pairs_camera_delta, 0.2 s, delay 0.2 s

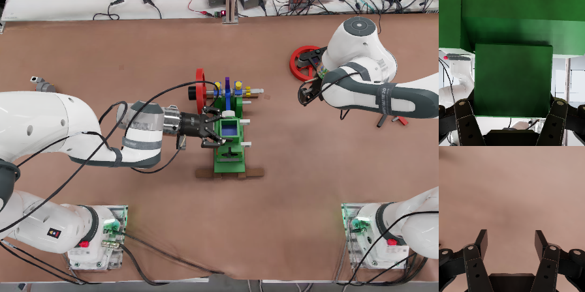R 333 -161 935, 3 34 94, 94 -33 9, 60. L 38 -55 884, 95 9 30, -2 -94 34, 69. Camera 1042, -3 -33 -94

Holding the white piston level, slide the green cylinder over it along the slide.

R: position x=+0 y=+0 z=+0 grip=-1 | L: position x=+1 y=+1 z=+9 rotation rx=-1.4 ry=+0.4 rz=+0.9 grip=-41
